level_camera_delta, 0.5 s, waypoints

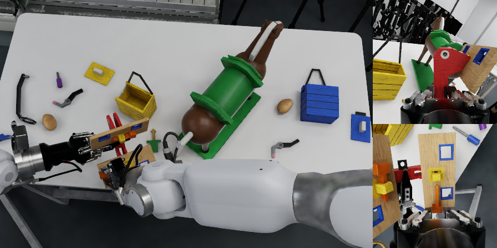R -204 894 201, -56 78 27, 26 47 -84, 20. L -176 905 298, 90 28 34, 44 -50 -75, 26. Camera 1081, 0 94 35, 100 0 0

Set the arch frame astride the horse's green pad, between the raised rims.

R503502500502498496480 L500500500500500500474
